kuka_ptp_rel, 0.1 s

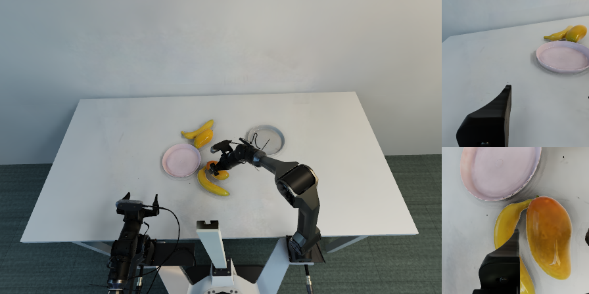R joints 35 107 -67 34 32 -24, 328 -2 60, 20 47 -86, 57 -77 -29, 87. L joints -2 1 2 6 23 3, 175 301 113, 93 0 -36, -5 -99 -14, 100. Camera -170 -26 995, 54 1 -84, -2 -100 -3

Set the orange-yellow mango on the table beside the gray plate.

R: PTP_REL {A1 0.25, A2 1.42, A3 -0.71, A4 0.10, A5 0.16, A6 0.10}
R: GRIP(86.0)
